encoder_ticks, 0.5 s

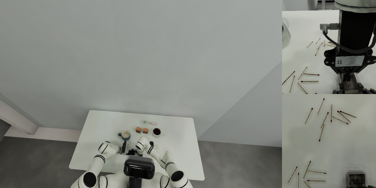R joints 47 129 -120 -69 25 91 150, 254 -47 21, 0 -1 -100, -100 6 0, 2. L joints -67 -122 -98 35 75 -68 158, 251 -17 16, -6 -78 -62, -100 8 0, 31. Camera -43 -13 1319, 62 -3 -79, -1 -100 3
2580,3518,685,1259,2333,3083,3751,2,1289,665,936,2447,2901,1277,3844,31

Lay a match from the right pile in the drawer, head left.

2573,3516,684,1251,2336,3080,3748,17,1289,665,936,2447,2901,1277,3844,30
